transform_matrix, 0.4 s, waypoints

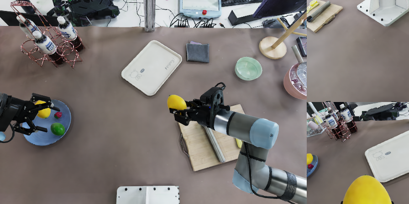R 423 -117 192, 46 67 -59, 59 -72 -36, 64. L 374 361 176, -12 -62 -78, -80 53 -30, 88. Camera 212 -14 816, 35 -2 -94, -1 -100 1
right matrix: 0.663 0.593 0.457 0.423 0.187 -0.722 0.666 -0.117 0.725 -0.356 -0.589 0.192; gripper: 0.064
left matrix: -0.595 -0.795 -0.116 0.374 -0.583 0.526 -0.619 0.361 0.554 -0.301 -0.777 0.176; gripper: 0.088

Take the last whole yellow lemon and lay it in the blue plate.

right matrix: 0.670 0.599 0.438 0.395 0.120 -0.670 0.732 -0.043 0.733 -0.438 -0.521 0.237; gripper: 0.024
left matrix: -0.595 -0.795 -0.117 0.374 -0.582 0.527 -0.619 0.361 0.554 -0.300 -0.776 0.176
